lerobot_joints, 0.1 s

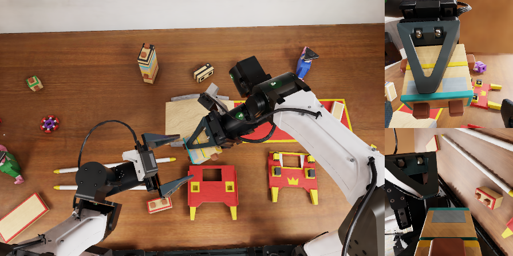R joints 23 99 78 -61 -58 8, 253 16 210, -27 81 -52, 17 -50 -85, 31. L joints -14 76 9 71 59 0, 226 47 209, 30 -95 4, -95 -30 -4, 92. Camera 66 30 793, 36 -1 -93, -3 -100 0
{"right_j1.pos": 23.4, "right_j2.pos": 98.7, "right_j3.pos": 77.6, "right_j4.pos": -60.8, "right_j5.pos": -57.8, "right_j6.pos": 8.4, "right_grip.pos": 33, "left_j1.pos": -14.4, "left_j2.pos": 75.8, "left_j3.pos": 8.9, "left_j4.pos": 71.1, "left_j5.pos": 59.0, "left_j6.pos": 0.3, "left_grip.pos": 99}

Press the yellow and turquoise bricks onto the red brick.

{"right_j1.pos": 23.4, "right_j2.pos": 98.7, "right_j3.pos": 77.6, "right_j4.pos": -60.8, "right_j5.pos": -57.9, "right_j6.pos": 8.4, "right_grip.pos": 0, "left_j1.pos": -18.6, "left_j2.pos": 79.9, "left_j3.pos": 12.3, "left_j4.pos": 72.3, "left_j5.pos": 52.9, "left_j6.pos": -1.4, "left_grip.pos": 100}
